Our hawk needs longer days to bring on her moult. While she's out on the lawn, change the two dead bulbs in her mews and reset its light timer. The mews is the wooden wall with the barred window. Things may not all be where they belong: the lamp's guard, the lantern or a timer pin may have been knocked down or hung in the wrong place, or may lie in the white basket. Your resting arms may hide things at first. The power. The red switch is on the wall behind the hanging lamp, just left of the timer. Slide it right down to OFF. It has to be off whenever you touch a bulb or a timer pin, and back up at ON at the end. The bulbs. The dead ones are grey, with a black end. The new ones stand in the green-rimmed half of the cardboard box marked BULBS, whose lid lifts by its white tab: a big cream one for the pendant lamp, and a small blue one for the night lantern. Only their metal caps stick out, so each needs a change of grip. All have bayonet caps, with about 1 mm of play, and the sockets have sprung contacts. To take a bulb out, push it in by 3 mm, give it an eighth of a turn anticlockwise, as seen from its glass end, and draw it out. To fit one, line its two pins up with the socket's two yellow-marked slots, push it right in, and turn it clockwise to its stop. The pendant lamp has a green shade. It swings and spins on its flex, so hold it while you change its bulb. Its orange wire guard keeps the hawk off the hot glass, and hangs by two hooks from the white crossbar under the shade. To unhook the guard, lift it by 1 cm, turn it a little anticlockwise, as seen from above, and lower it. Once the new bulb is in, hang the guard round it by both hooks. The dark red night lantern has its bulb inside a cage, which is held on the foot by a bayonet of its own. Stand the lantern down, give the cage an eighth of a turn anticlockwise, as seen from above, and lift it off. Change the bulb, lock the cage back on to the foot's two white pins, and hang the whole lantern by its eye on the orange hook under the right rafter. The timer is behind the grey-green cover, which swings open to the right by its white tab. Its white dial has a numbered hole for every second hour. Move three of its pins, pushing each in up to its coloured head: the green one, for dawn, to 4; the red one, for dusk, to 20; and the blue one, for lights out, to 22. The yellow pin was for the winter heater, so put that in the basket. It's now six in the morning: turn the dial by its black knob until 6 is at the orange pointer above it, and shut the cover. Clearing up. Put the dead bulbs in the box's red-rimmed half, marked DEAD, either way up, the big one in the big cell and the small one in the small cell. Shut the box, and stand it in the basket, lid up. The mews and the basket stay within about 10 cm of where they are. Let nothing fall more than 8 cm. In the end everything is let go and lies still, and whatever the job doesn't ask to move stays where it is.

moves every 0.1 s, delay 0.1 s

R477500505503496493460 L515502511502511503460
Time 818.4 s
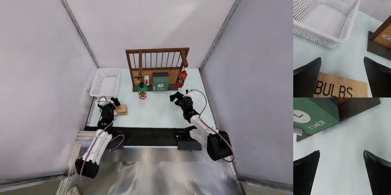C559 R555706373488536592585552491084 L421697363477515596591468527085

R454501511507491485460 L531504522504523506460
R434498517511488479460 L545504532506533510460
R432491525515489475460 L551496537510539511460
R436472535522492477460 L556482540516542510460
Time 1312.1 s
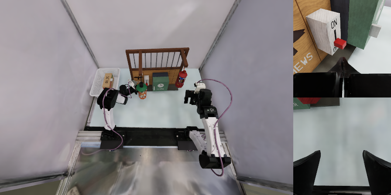C559 R578679356503556583600499497081 L485709406584498554554500416000

L502512502
L505524504
L508530507
L510529507
L515513510
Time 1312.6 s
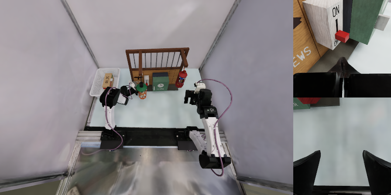C559 R578679356503556583600499497081 L485717407584500554554499416000

L521499512503501500500
L524493513503501500500
L524496513
L516504507
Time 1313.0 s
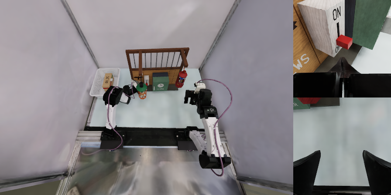C559 R578679356503556583600499497081 L491716412584496554554502416000

L508512502496500502500
L503513498495500502500
L501511497496500502500
L501504497496500502500
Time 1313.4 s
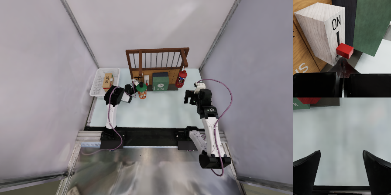C559 R578679356503556583600499497081 L494716414584496554554502416000

L502498497497500502500
L502491497497500502500
L502483497
L502474497
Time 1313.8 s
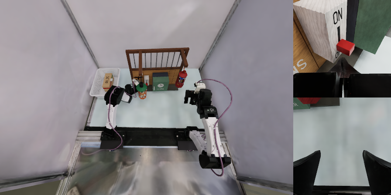C559 R578679356503556583600499497081 L493719414584500555555499416000

L502467497
L503465496
L502468496
L503473496
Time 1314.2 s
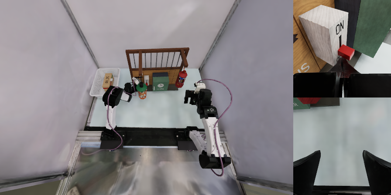C559 R578679356503556583600499497081 L493714414583501555555498417000

L503474496504502499500
L504476496505502499500
L504476496505502499500
L504476496506502499500
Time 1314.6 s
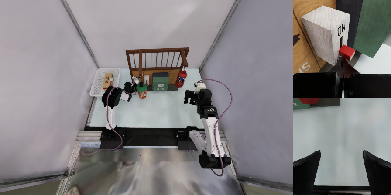C559 R578679356503556583600499497081 L493714414583503556556497417000

L504476496505502499500
L504477496506502499500
L504481496505502499500
L504489496504502499500
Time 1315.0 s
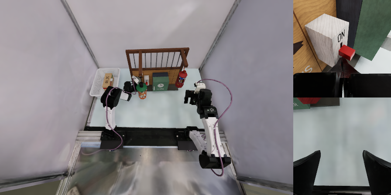C559 R578679356503556583600499497081 L493709414583501556556498417000

L504498496
L503503496
L503503496
L503503497
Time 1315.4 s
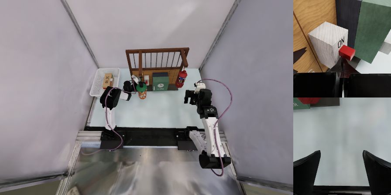C559 R578679356503556583600499497081 L493707414583500556556500417000

L503503497
L503503497
L503503497
L503503498
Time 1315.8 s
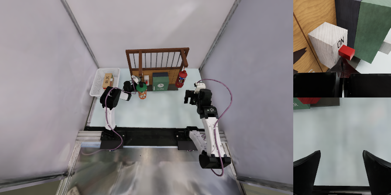C559 R578679356503556583600499497081 L493707414583499556556500417000

L503503498
L503503498
L499508496
L495512494
L486513487
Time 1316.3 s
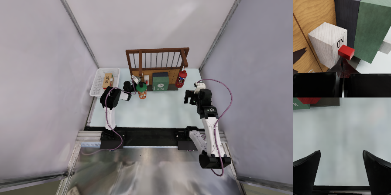C559 R578679356503556583600499497081 L493707414583498556556501417000

L478513483
L466509480496497502500
L455502484494492503500
L455494492495490503500
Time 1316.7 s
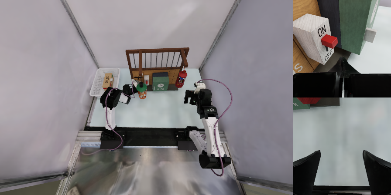C559 R578679356503556583600499497081 L491711402588499548548501412000

L454485500497487503500
L458492502495487505500
L461503500491487506500
L463510501489487506500
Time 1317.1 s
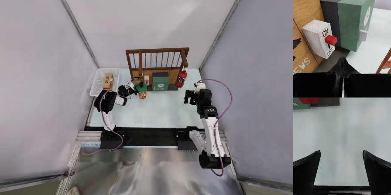C559 R578679356503556583600499497081 L485702399586496551551505414000

L464513503489487506500
L466517504488487506500
L467518505488487505500
L468516506489487505500
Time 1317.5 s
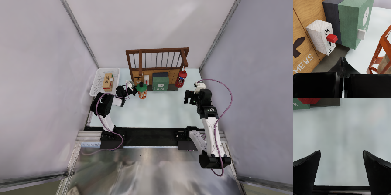C559 R578679356503556583600499497081 L482700397585498553553505415000

L467516506489487505500
L467516506490487505500
L469516507490488505500
L472518509490488504500
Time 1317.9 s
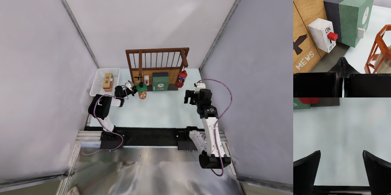C559 R578679356503556583600499497081 L480699395584500554554505416000

L474520510490489504500
L475520510490489504500
L475520510490489504500
L475519510491489503500
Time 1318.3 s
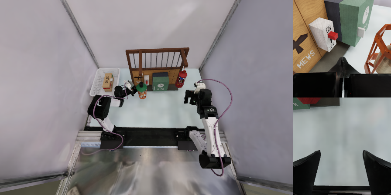C559 R578679356503556583600499497081 L479699395584501554554505416000

L478517509491490503500
L485515505493493502500
L494511501494496502500
L499508499496499501500
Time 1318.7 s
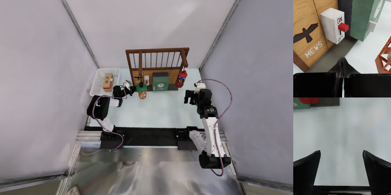C559 R578679356503556583600499497081 L473702398579506561561502421000

L500505499
L501502499
hold
hold
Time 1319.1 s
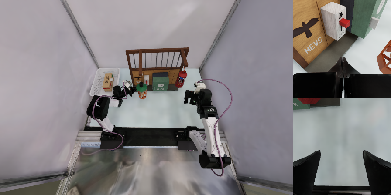C559 R578679356503556583600499497081 L472704398578509562563500422000

hold
hold
hold
hold
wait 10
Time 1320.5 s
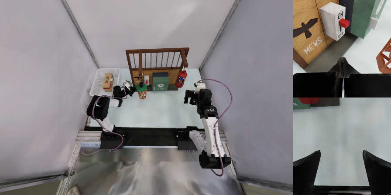C559 R578679356503556583600499497081 L473703398578508562562500422000

hold
hold
hold
hold
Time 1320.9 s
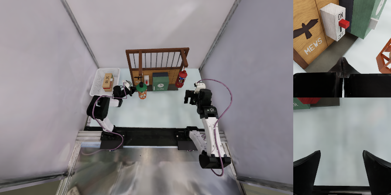C559 R578679356503556583600499497081 L473703398578508562562500422000

done
